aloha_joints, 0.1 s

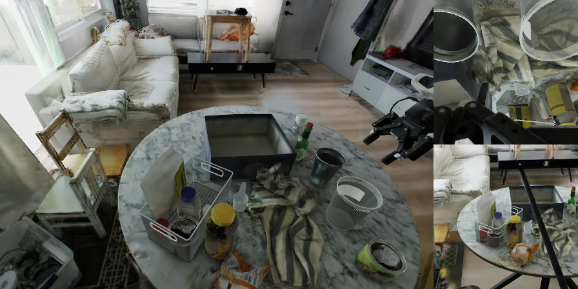R joints -28 -12 -11 -143 40 125 -108, 413 -187 234, 33 42 -85, -71 70 8, 88. Camera 370 431 585, 58 -53 -62, -65 -76 5
[-0.488, -0.208, -0.185, -2.496, 0.691, 2.184, -1.892, 1.00]

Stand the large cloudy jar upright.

[-0.492, -0.226, -0.183, -2.509, 0.685, 2.184, -1.892, 1.00]
